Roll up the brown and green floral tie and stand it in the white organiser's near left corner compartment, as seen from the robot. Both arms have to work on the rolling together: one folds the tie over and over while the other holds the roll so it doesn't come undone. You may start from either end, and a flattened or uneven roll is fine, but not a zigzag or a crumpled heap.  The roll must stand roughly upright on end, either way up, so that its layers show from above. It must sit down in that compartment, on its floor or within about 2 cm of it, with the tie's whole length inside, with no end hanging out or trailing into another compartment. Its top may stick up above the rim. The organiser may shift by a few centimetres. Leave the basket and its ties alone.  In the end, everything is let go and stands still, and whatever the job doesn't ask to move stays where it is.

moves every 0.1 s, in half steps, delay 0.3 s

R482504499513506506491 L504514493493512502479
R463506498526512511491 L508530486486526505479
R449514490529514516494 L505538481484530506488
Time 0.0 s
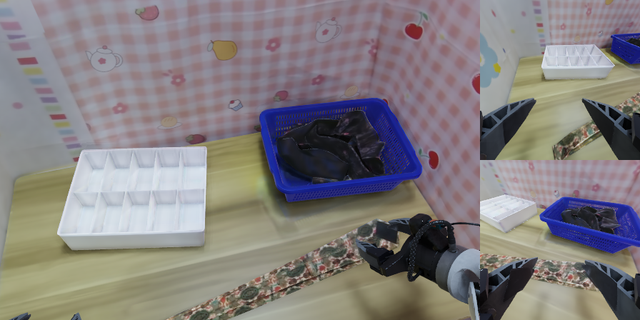C552 R569671333458559569586502551079e590656212 L423669293500557582600501500079e461655175

R451514491529514516500 L503538480484530506500
R451516491527514515500 L505538481484530506500
R453518491527514515500 L507540481484530506500
R451518491529514516500 L508540479484530506500
R451522489527514515500e479478470 L508540479481530507500
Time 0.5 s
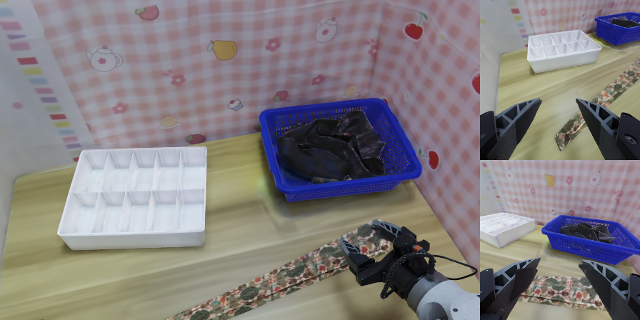C552 R559672333463532587591497541070e573654200 L426676290517566573596505474059e449650173

R451522491527514515500e501486482 L508538479481530507500
R449520488525510513500 L507536483484528506500
R465516493514506508500 L503524490491518504500
R486510498e529504501 L503522490491516502500
Re549504501 L506522487491520504500
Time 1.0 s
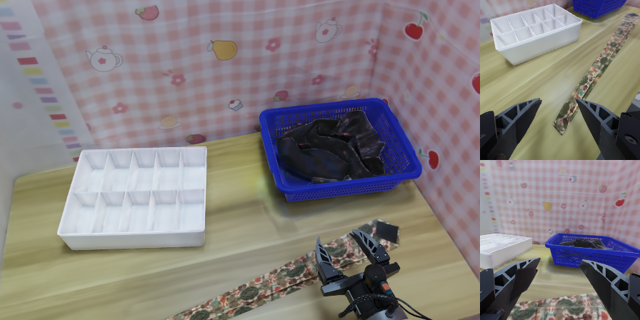C552 R548674332472502596596499528070e565650194 L428685285530577556586504449059e435643174

R495504497 L503522488491518504500
R495504497 L502514492493510502500
L502512494495508503500
Re531502502 L503512495495510503500
Re534502503 L503512495494510500500
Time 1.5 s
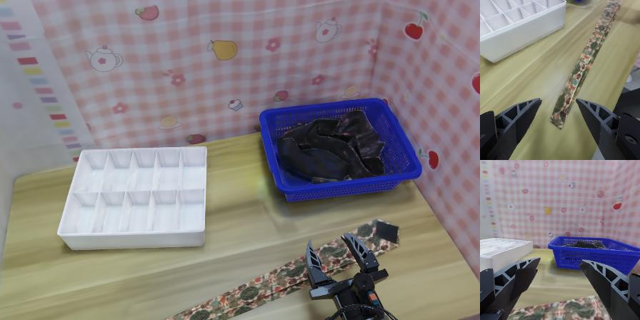C552 R546675332473500596596500527070e569650194 L429690282535581546578502437059e428639176

R496502499 L502510494496510501500e477480508
L502510494496508501500e478478506
L500512492493508502500
L502512494495508503500
L501506498
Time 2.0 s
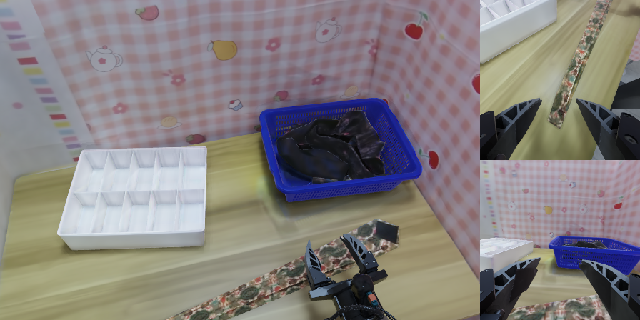C552 R546675332473500596596500527070e571650194 L429692281537584540573501431059e424636178

Re516500502
Re514500502
hold
hold
hold
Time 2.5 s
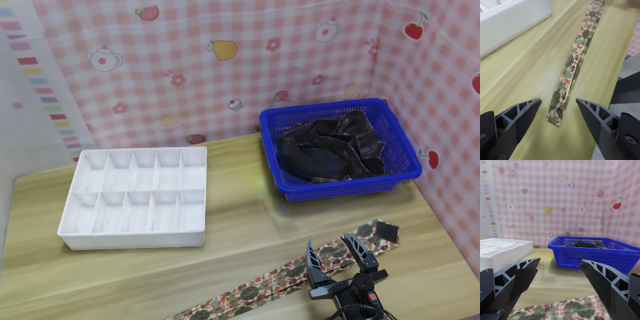C552 R546675332473500596596500527070e573650194 L430694281538585538570500429059e422634179

L495510497497498503493
L489518493492496506493
L488524493492496506500
L485524494492498508500
L485524494492496508500
L487522494494496509500
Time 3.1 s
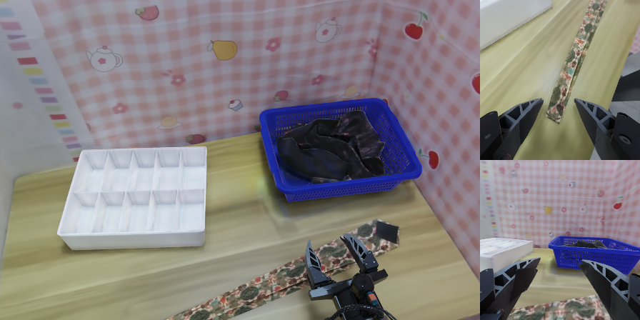C552 R546675332473500596596500527070e573650194 L428697280534587535571500430052e421634180

L493520496495498505500
L498516499
L498512501
L500512500
L492508521
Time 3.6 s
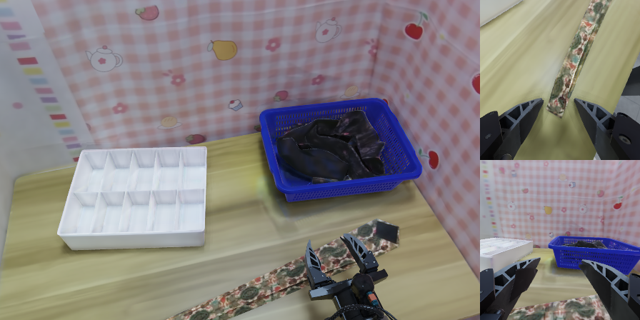C552 R546675332473500596596500527070e573650194 L425702278529591530573500431052e420634182

L487504542500496500500
L481504549498498501500
L481504549
L481504549497502503500
L482504551495504505500
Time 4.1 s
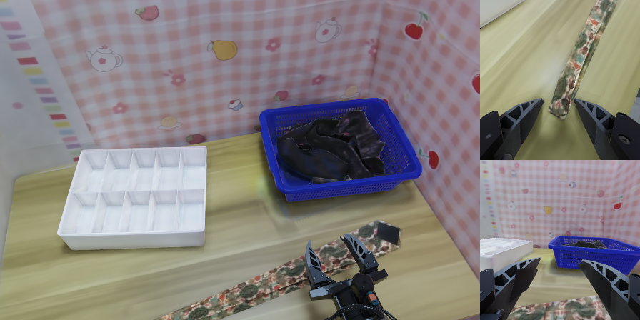C552 R546675332473500596596500527070e573650194 L423703285528591530573500432051e419635188

L485504550495508505500
L484502552495512505500
L487504548495520505500e485490571
L500500500500500500500
L500500500500500500500
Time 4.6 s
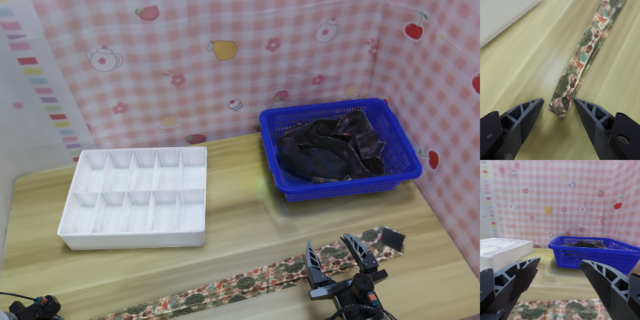C552 R546675332473500596596500527070e573650194 L418703296526593527570501429051e415636201

L501508488496508501500
L500502508
hold
Le510514501
L504500501e510514501
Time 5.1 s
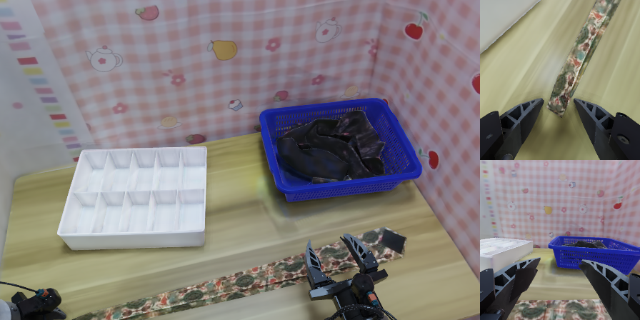C552 R546675332473500596596500527070e573650194 L417703298527593524566500425051e413634205

L506500502
hold
hold
hold
hold
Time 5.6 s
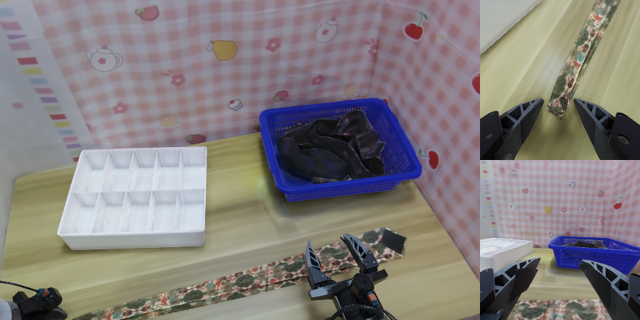C552 R546675332473500596596500527070e573650194 L418703298527593524566500425051e414635205

hold
hold
hold
L497502512499494502500
L494502523498488501500
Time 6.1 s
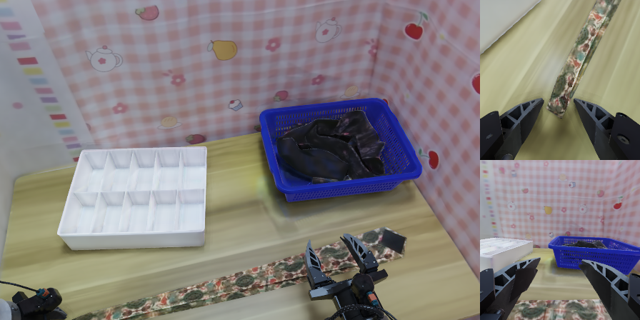C552 R546675332473500596596500527070e573650194 L418703298527593524566500425051e415636206

L494502529498490501500
L492502529
L492502529498502501500e493490533
L492502529497508503500e490484539
L489502526497514505500
L488502528497518503500
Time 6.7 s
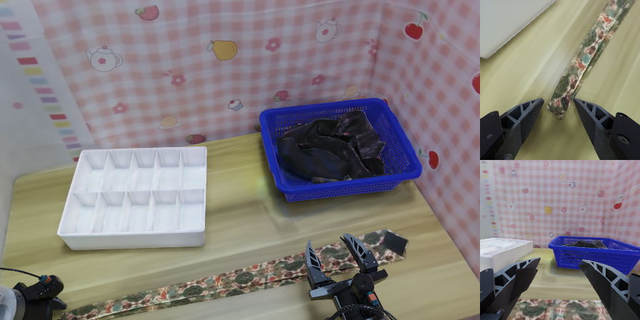C552 R546675332473500596596500527070e573650194 L417703304525594524570499429051e415636212

L490502528499526504500
L491502525499530504500
L494502513497518503500e492478531
L493502512497520503500e492474531
L487502509498530506500
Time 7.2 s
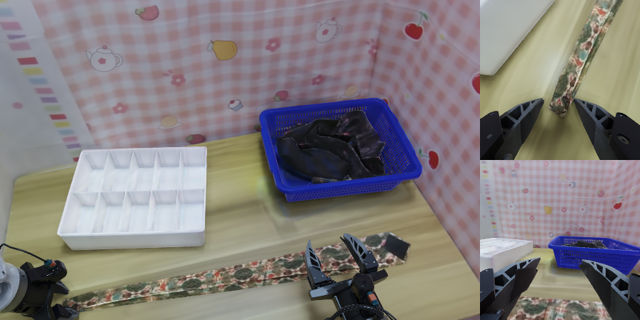C552 R546675332473500596596500527070e573650194 L415703311526595517554500416051e414634222

L492502508499520504500
L494502507499518502500
L494502509499524502500
L492502508499522504500e498478531
L492502508499522504500e496474530
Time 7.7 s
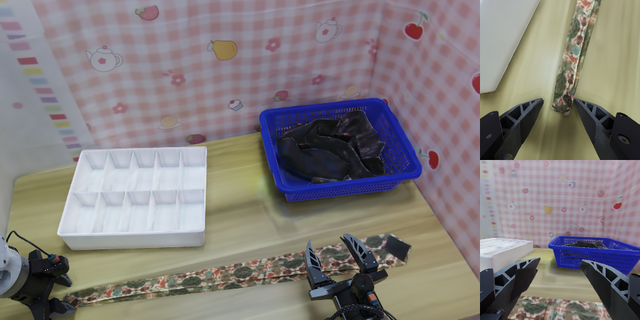C552 R546675332473500596596500527070e573650194 L414703313527596511537501407051e414630230

L488502507497524505500
L490502508497522503500
L493502504499512502500
L496502501
hold
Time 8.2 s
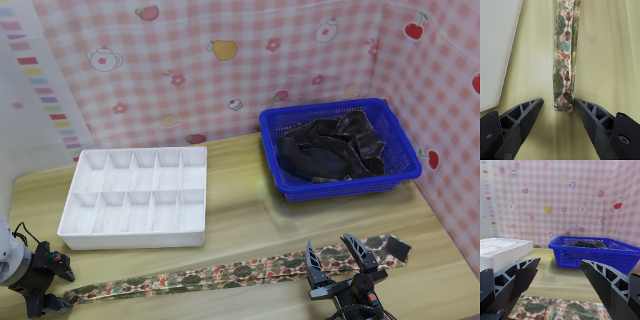C552 R546675332473500596596500527070e573650194 L413703316527596504516500401051e414627236

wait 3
L498502499499500502491
L498504499499500502491
L499504498500500500482
L501504498500500500482
L501504498500500500482
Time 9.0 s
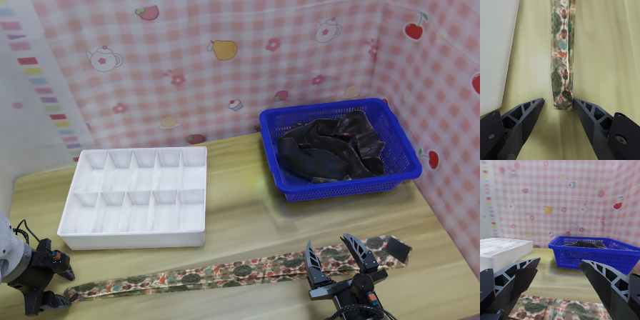C552 R546675332473500596596500527070e573650194 L412703316526597504514500401044e415627238

L501502498498500499482
L501502498498500499482
L501504498500500500491
L501504498500500500491
L501502498500500500491
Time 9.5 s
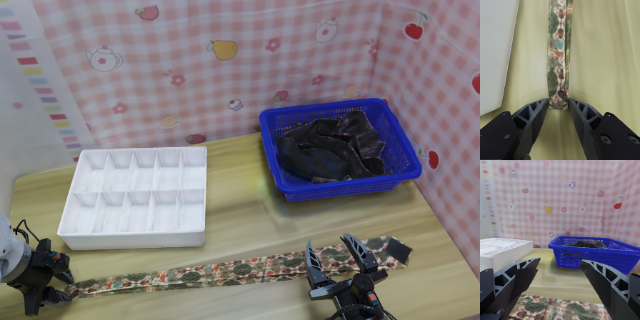C552 R546675332473500596596500527070e573650194 L412703316526596504514500401032e415627238

L501502498
L501504498
L501504498
L501502498
L501502498
R500500500492500529500 L516478500501500498490
R500500500482500559500 L534454503500500494490
R502500501480500565500 L541436509503500490490
R502496501483500564500 L548442515504498493490e484474491
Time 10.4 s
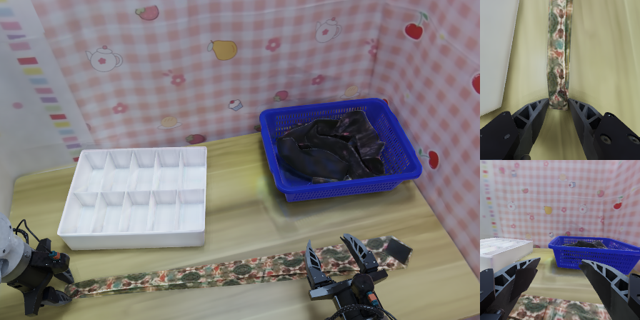C552 R546675332473500596596509527070e573650194 L413703315526596503515500401032e414626237

R501496502483500564500 L556450515503498495490e483472493
R501498502482502566500 L559458512
R501498502490502537500e506502502 L535472509
R502500501490502537500e512502503 L539474510503500497490
R498500499485498556500 L557470511502498494490e493482504
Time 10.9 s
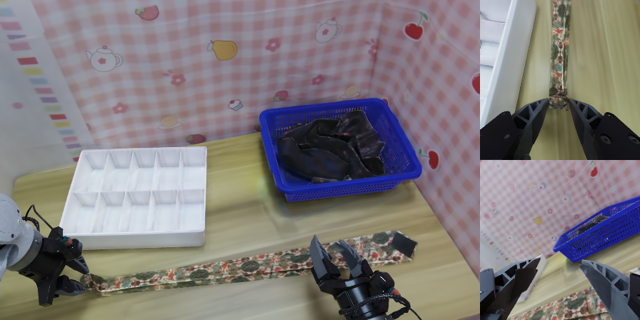C552 R546675332473500596570569520070e570650194 L427690318532595505516499401032e412622236

R498502499482500566500 L571464515503500495490e494478509
R504500501490502537500 L535476509
R501498502490502537500e502502501 L539476510502500499490
R501498502484500558500e503502503 L555470513501498496490
R498500499482498566500 L572464517503500495490e500482516
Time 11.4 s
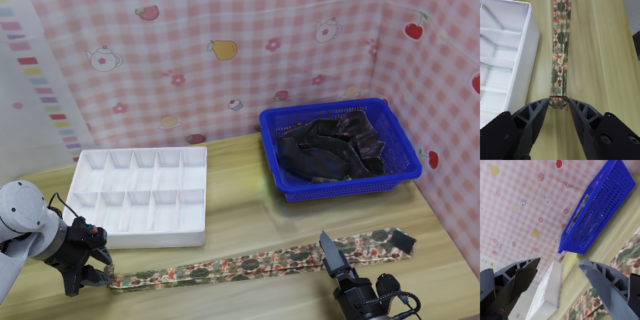C552 R546675331473500596539592511070e568650194 L438685320534594506517500401032e411619238

R502500501490500537500 L544474512e495476511
R503500503490502537500 L537478508502500499490
R501500502483502556500e502502501 L551474510
R501500502480502565500e506500502 L571468515502500494490
R498500499490498537500 L546476512
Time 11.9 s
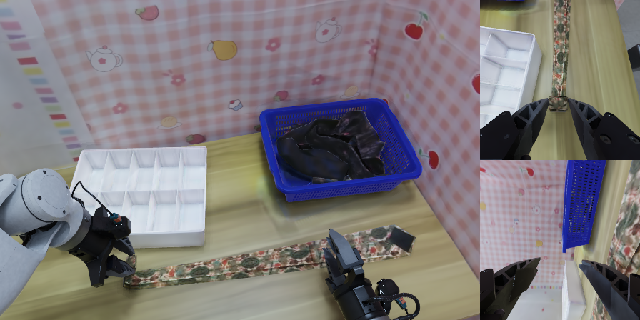C552 R546675331472500596494600499070e567651194 L450680322536593507519500402032e412617241

R498500499490500537500 L543476511e502482515
R502500501483500556500 L557470513503498497490e504478522
R502500501482500566500e508500500 L571466515503500497490
R503498503490502537500e527502501 L543478509
R496504499489498534500 L545478510503500497490
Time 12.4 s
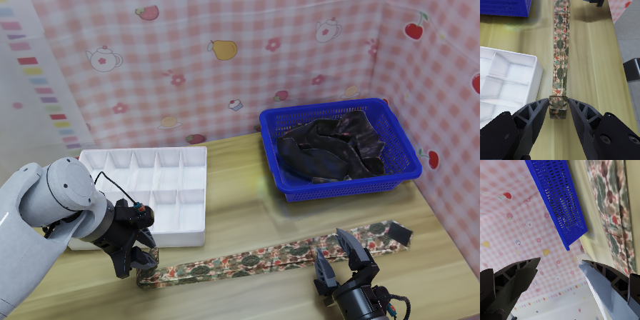C552 R545675331472501596447584484070e567651194 L464675325539592508521500402032e414616245

R498500499484500558500 L557476513
R500500500482500566500 L574468516503500495490
R500500500490500537500e518500501 L546476512e509484521
R502500501498502508500e531502502 L544478512e509482521
L552476514501498498490
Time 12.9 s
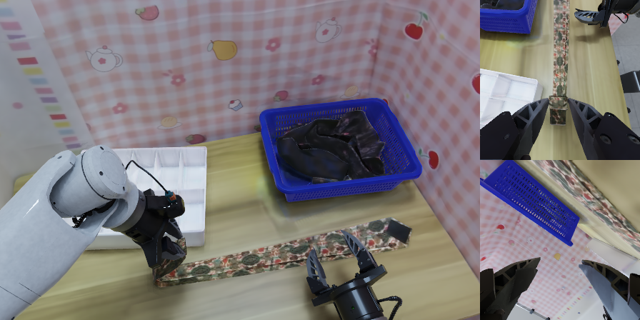C552 R546675331472500596414546475070e568651195 L478670327541591509522500402032e417615250

L573470515
L543478509
L544478512503500497490
Re518500501 L556478515503498495490
Re520500501 L574472518503498495490
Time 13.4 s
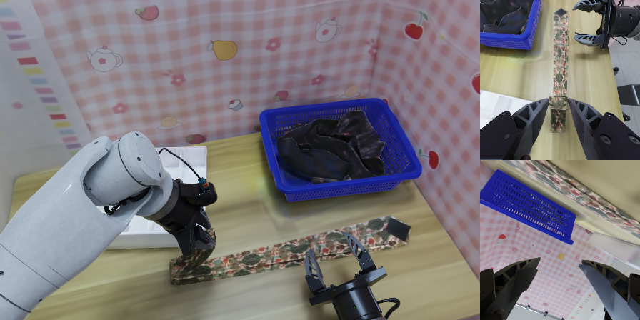C552 R546675332473500596413542476070e571651195 L491666330543590509522499403032e422614257

L545482510e519488522
L544482512e520488524
L554482516501500498490
L574478518
L544484512
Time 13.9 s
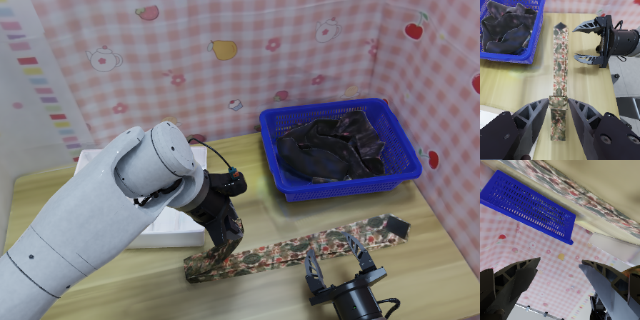C552 R546675332473500596413542476070e573651195 L503662333544589511525500403032e428614263

L544484514503498497490
L557484519
L576482518
L544488512
L541490515501498496490
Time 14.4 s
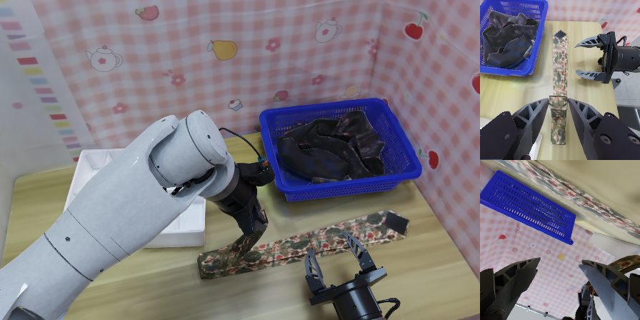C552 R546675332473500596413542476070e573651195 L517660337546588512526500403032e436613269

L556490521
L570488517e553486527
L544490512
L531494515
Re510500501 L534494513
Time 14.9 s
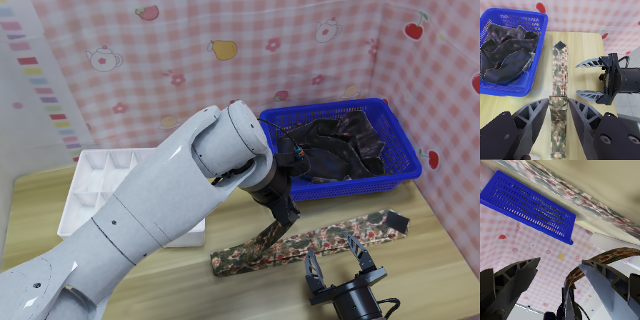C552 R546675332473500596413542476070e573651195 L532658341548587513526500403032e447613275

Re510500501 L537492510501500498490
L527492509
L521492508
L519490507
L515492506
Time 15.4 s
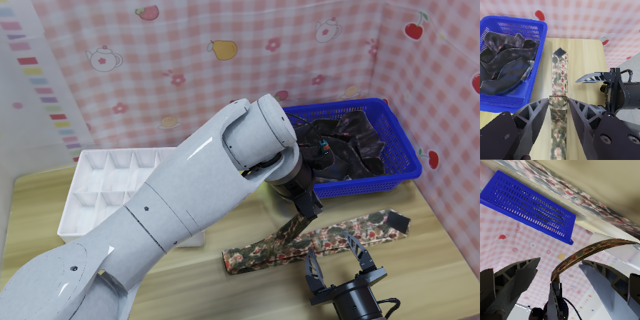C552 R546675332473500596413542476070e574651195 L540658343547587513527500404032e455611278

L513492506
L511492505503500497490e501484504
L513492506e501482504
L505496505
L507494504
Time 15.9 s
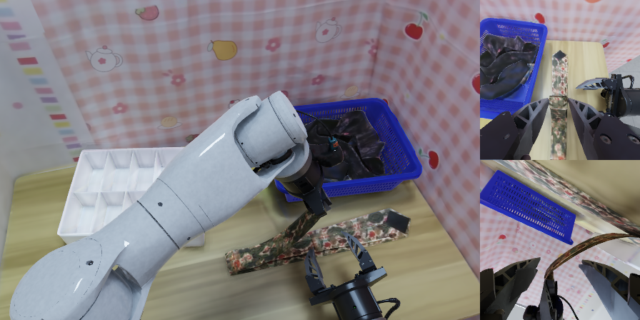C552 R546675332473500596413542476070e574651195 L544657344549586513527499404032e458611279

L508492502
L504494501
L502494501
L502494501
L502494501
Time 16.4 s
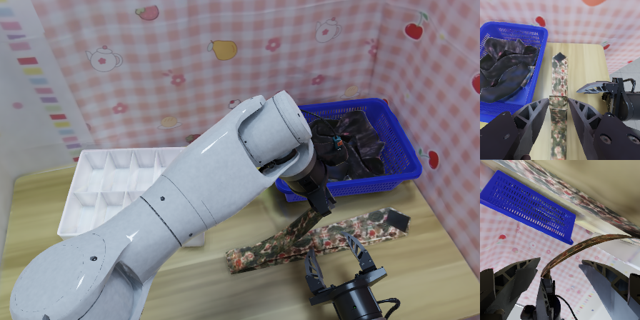C552 R546675332473500596413542476070e574651195 L545657345548587514527500404032e459609279

L502496501
L500496500
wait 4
R489498501497500512509
R479498503494500523509
R470498511492500529505
R470498519492500529500
R474498536496500515500
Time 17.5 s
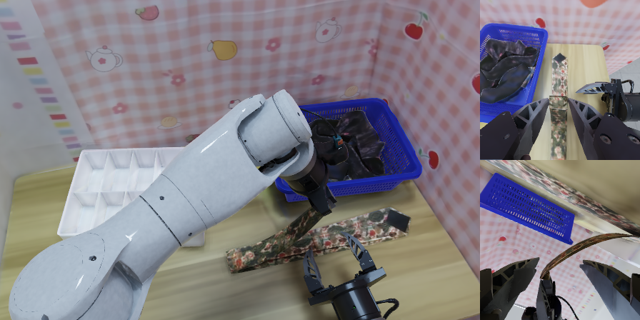C552 R544675332473500596410535475078e573652196 L545657345549586514527500404032e459609279

R480498544
R486494544
R491496527
R494496523
R494500523
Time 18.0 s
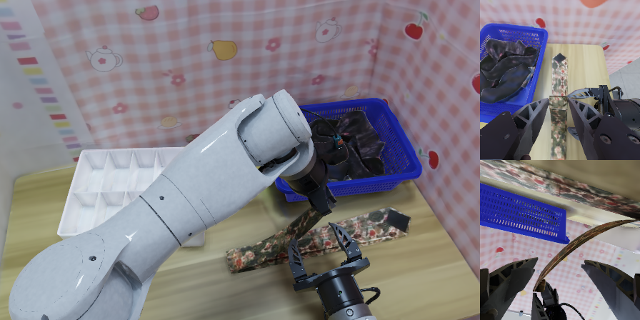C552 R539675339473501596406522474078e569655201 L545657345549586514527500404032e459609279

R494498523
R495498519
R498498516
R498498514
R497500512e487504509
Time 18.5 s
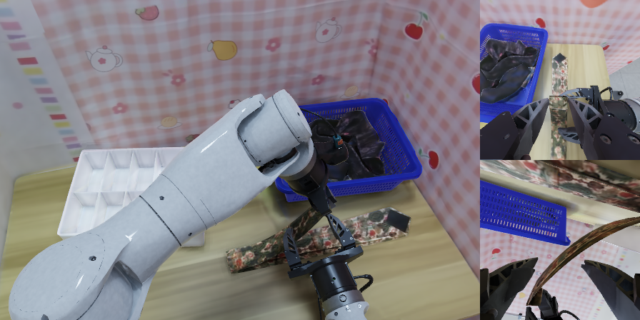C552 R537675344473500596406522474078e568658206 L545657345549586514527500404032e459609279

R497500512e485504510
R499498512
R497498510
R498500506
hold
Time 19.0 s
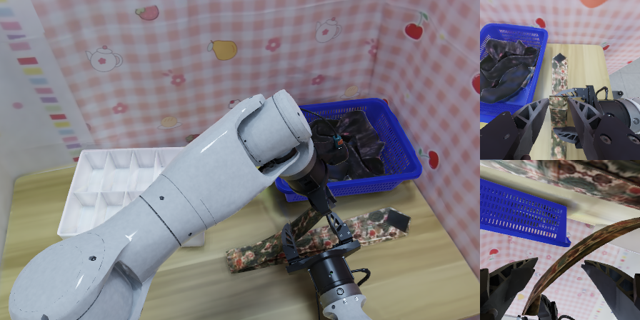C552 R537675347473500596406523474078e566659208 L545657345549586514527500404032e459609279

hold
hold
R499500502514500456460
R500500500526500410460
R498498499530498394464
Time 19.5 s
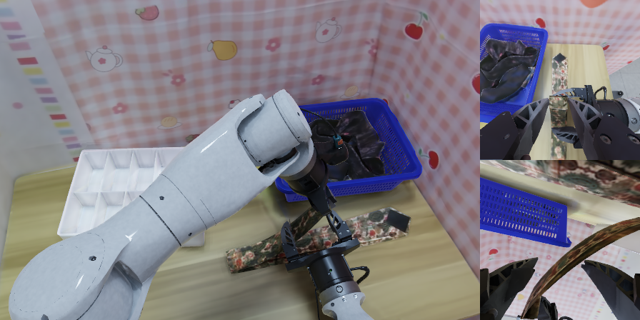C552 R536675347473500596406523474078e568659209 L545657345549586514527500404032e459609279

R496498499528498394483
R496498499528498394494 L488508497
R495498497530498394500 L477516494
R495498497531496392500e543498511 L471522492e471500492
R495498497531496392500e538496512 L471524492e469496492
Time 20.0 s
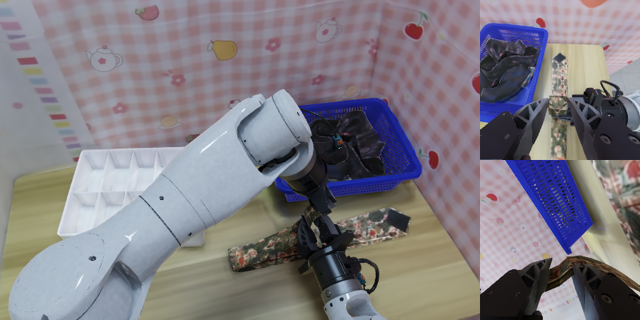C552 R537675348474500597474596493030e578659212 L543657344549586514527500404032e456609279

R499498498530500396500 L469522492
R497500497530498396500 L472522490
R494496498528498404500 L473522491
R496496501522498419500 L477520492
R494496500517498436500 L483516493
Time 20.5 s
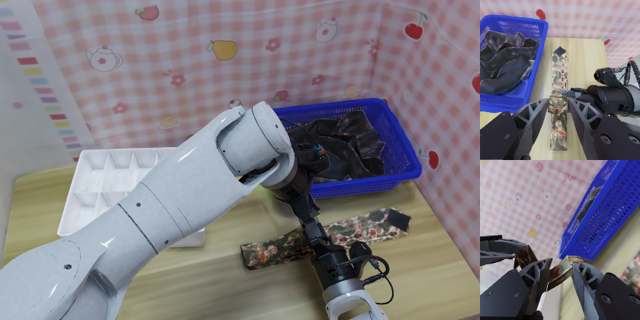C552 R537675347474500596560578516030e588659215 L537662343549586514527500404032e451610277

R496496499511498466500e503500503 L491510495
R496498499510498472500e498500499 L493510496e492488500
R500500500509500465500 L493510496e490486499
R500504500507500467500 L486510496
R498500499508500469500 L490508497
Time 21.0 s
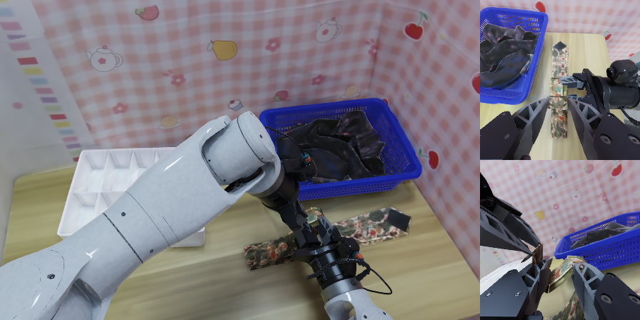C552 R536674348473499596590535526030e594658219 L533664341549586514527500404032e447611275

R498498499510500470500 L492508498
R496498499508498469500 L492508498
R498500499507498475500 L492508498
R498498499503500488500 L496506499e496488501
L499504498e498488501
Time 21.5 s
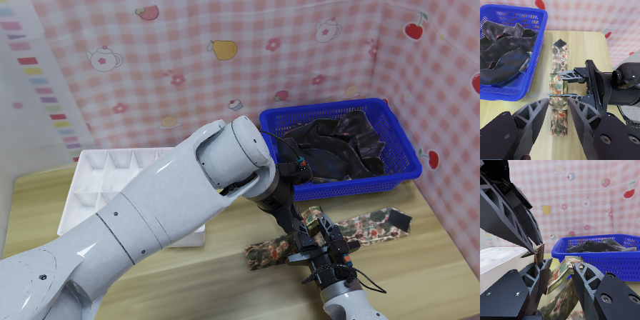C552 R537675347473500596596503527030e596657220 L530666341549586514527500404032e444609275

hold
hold
hold
hold
hold
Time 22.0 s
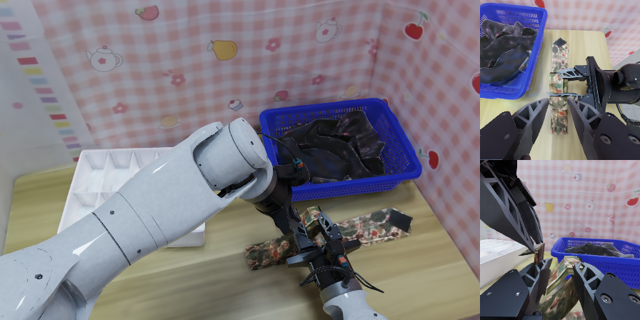C552 R537675347473500596596500527030e597657220 L530666341549586514527501404032e444608275

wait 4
L500500500500500500519
L500500500500500500519
L500500500500500500514
hold
hold
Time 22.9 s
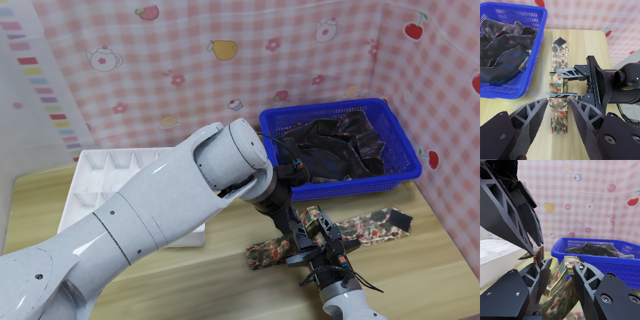C552 R536675347473500596596500527030e597657220 L530666341549586514527500404047e444608275

hold
hold
hold
hold
hold
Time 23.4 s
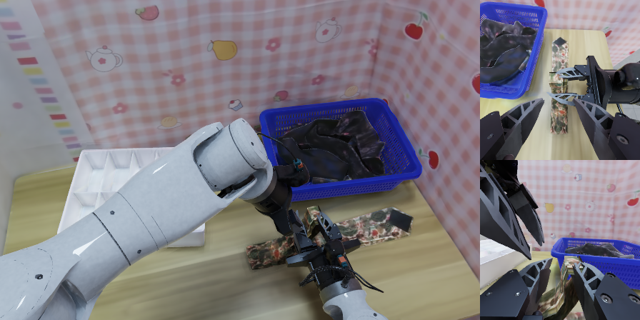C552 R536675347473500596596500527030e597657220 L530666341549586514527500404050e442608274

hold
L481478495501500498500
L461456490501500496500
L455448492502498494500
R500500500508500471500 L450460487503500488500
R500500500518500441500 L441472482505500483500
R500500500520498435500 L435480480505498483500
R500504500518498432500 L438484477505500481500e435506441
R499502502520498427500 L438488477506500477500e438510436
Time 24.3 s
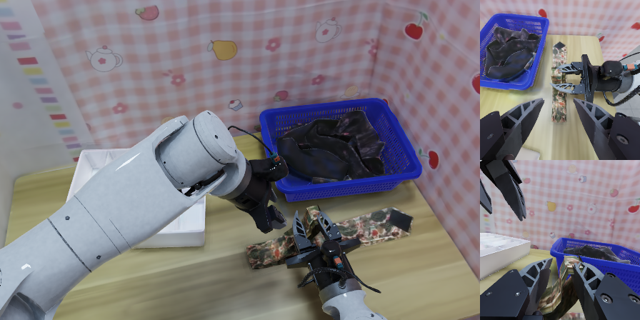C552 R537674347474500596594478526030e599657222 L518657338556582516527500404050e431606267

R498502501517498436500 L439494482505498481500
R498502499520500427500e520492524 L441500480504500476500
R500502500525500407500e527488532 L439502480508502469500
R498502499516498442500 L453508490505498481500
R500502500516498442500 L459512489503498480500
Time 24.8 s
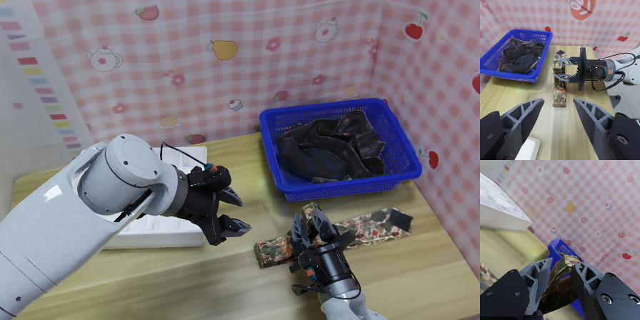C552 R537674348474500596560421516030e605655229 L503654332571568520526501403050e417610252

R500504500523500413500 L458506487508500469500
R499502502529498400500 L435522487507496467500
R498502501529496400500 L440522486507498467500e494540453
R499502502527498400500 L442522486507498467500e502542463
R498500501527498400500e517478544 L443520489507498465500
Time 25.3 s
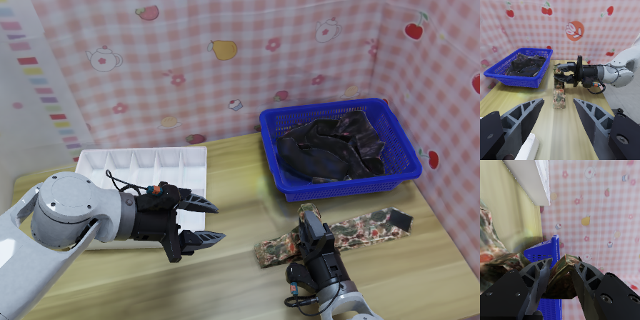C552 R537675347474500597490401497030e612651238 L491656329585546524526501404050e411615240

R499498504527498408500e506492516 L447522490506498469500
R506504502522502417500 L456522492505498474500
R508504502518502432500 L469516494504498478500
R505502503509500465500 L482510499503498488500
R505502503507500473500 L484508498502500492500
